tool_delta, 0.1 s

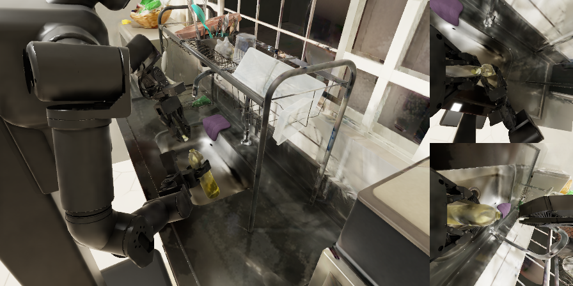R -55 715 820, 34 28 90, 87 -45 -18, 57. L -115 592 834, 41 88 -23, -65 10 -76, 25. Camera 768, 0 59 80, 100 0 0

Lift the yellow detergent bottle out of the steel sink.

R502500500500501500460 L500500500500500500475
